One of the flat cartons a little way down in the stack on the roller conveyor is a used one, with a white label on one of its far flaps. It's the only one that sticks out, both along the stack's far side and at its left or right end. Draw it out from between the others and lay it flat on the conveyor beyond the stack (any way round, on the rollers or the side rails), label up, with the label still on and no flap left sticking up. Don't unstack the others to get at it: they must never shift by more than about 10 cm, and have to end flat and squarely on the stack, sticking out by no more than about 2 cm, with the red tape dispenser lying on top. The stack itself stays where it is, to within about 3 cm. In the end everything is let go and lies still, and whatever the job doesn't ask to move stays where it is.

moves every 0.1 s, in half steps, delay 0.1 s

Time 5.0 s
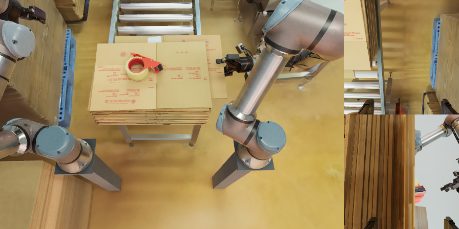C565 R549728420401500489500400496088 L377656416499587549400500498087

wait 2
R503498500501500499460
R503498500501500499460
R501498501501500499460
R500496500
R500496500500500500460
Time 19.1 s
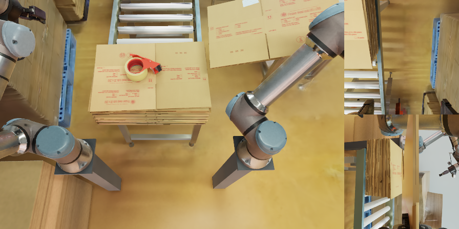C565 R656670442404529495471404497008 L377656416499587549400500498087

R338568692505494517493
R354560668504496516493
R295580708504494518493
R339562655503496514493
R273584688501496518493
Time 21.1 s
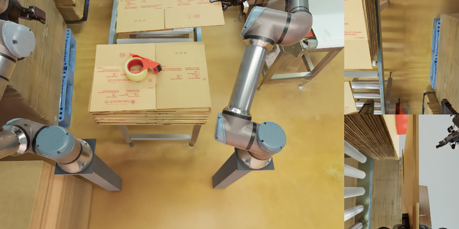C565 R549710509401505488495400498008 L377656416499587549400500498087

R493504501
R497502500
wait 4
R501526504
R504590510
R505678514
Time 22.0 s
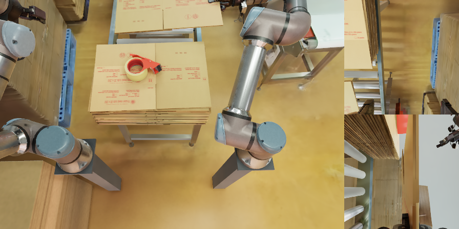C565 R548712509401505488495400498008 L377656416499587549400500498087

R504760513500502497493
R503726509
R500754500500502494493
R497748489
R496718484
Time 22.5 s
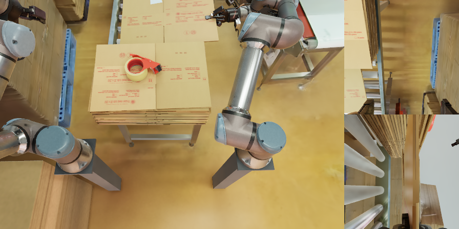C565 R548746511401507488494400498008 L377656416499587549400500498087

R497658486
R499600490
R500552494
R500526497
R501512499
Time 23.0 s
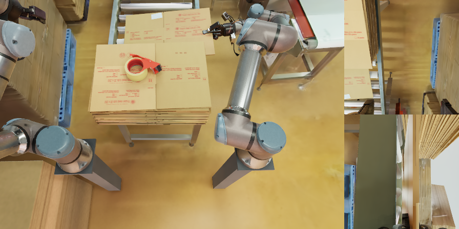C565 R548766509401508489493400498008 L377656416499587549400500498087

R501506499
hold
hold
hold
hold
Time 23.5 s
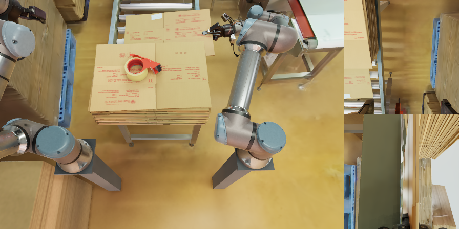C565 R548767509401508489493400498007 L377656416499587549400500498087

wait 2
R501498501500500500540
R504500501500500500540
R517498503500500500540
R530498505501500499540
R538498505501500499540
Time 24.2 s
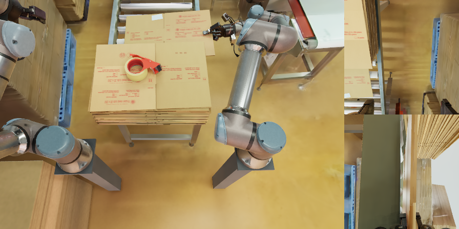C565 R549766509401508489493400498030 L377656416499587549400500498087

R544498505500500500540
R547498505500500500540
R548498507500500500540
R548498507500500500537
R545498506500500500526
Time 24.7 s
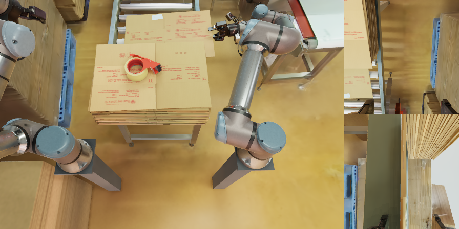C565 R556766510401508489492400498077 L377656416499587549400500498087

R535500505500500500510
R531490503
R528482503
R528474503
R530468505
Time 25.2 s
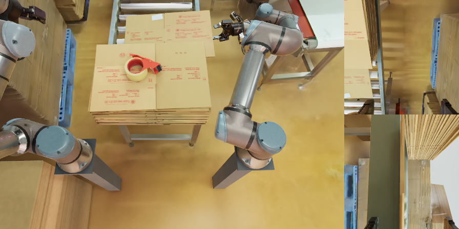C565 R561765510401508489492400499087 L377656416499587549400500498087

R530462505
R531458506
R531456506
R528460506
R521468505
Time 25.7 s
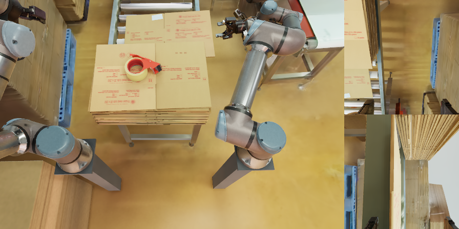C565 R566760511401508489493400499087 L377656416499587549400500498087

R513478504
R507486502
R503490503
R501492501
R501494501
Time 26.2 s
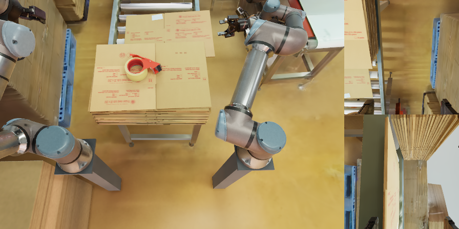C565 R567757511401508489493400499087 L377656416499587549400500498087

R501494501
hold
hold
hold
hold
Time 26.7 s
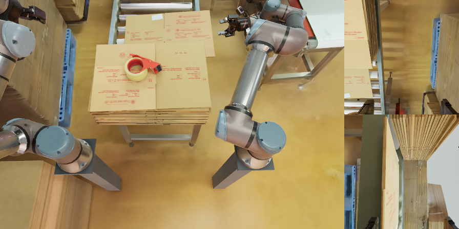C565 R567757511401508489492400498087 L377656416499587549400500498087

hold
hold
hold
hold
hold
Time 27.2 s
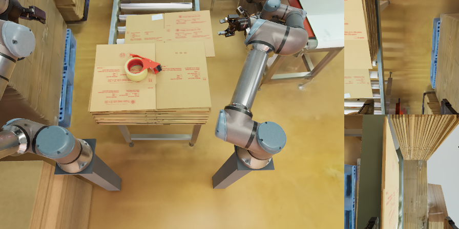C565 R567757511401508489492400498087 L377656416499587549400500498087

hold
hold
hold
hold
hold
